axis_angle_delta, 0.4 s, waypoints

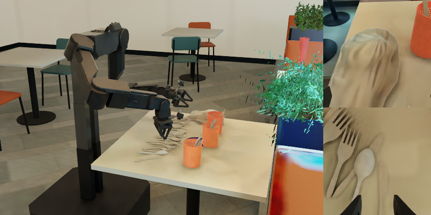R 454 -223 104, 4 3 -100, 67 -74 1, 32. L 440 251 117, 92 5 -38, 4 -100 -2, 99. Camera 1003 -1722 833, -33 88 -34, 94 35 0

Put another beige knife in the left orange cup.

right position: -2.6 -5.4 -4.5; rotation: -0.68 0.35 -0.65 1.9; gripper: 3.1
